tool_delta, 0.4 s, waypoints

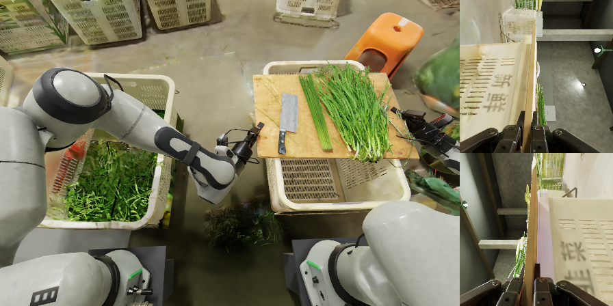R 687 717 508, -69 -2 73, -1 100 1, 10. L 135 723 433, 56 -1 83, -1 -100 -1, 10. Camera 711, 2 92 40, 100 -2 0

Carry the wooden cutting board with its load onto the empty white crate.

R501508501498502501521 L497493497501499500520
